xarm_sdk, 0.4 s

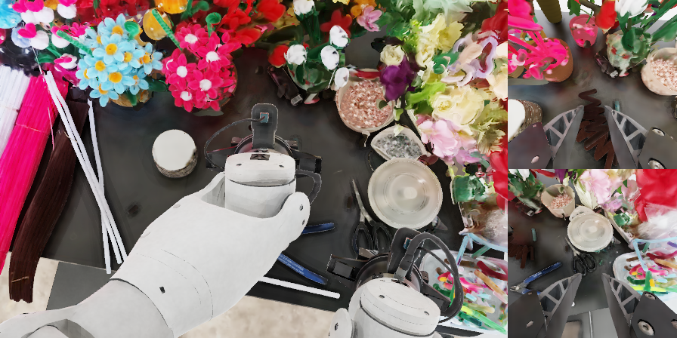R 268 -163 83, 47 -9 -88, -17 -98 0, 35. L 407 20 46, 52 4 -85, 12 -99 3, 30. Camera 108 -21 1059, 25 5 -97, 18 -98 0
right.set_servo_cartesian([267.8, -163.3, 82.8, 179.7, -28.3, -9.9])
right.set_gripper_position(359)
left.set_servo_cartesian([406.9, 20.4, 45.6, 177.8, -31.6, 8.3])
left.set_gripper_position(310)

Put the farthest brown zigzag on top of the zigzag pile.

right.set_servo_cartesian([267.9, -163.3, 82.8, 179.8, -28.3, -9.9])
right.set_gripper_position(367)
left.set_servo_cartesian([385.5, 20.6, 43.6, 177.7, -31.5, 11.2])
left.set_gripper_position(241)
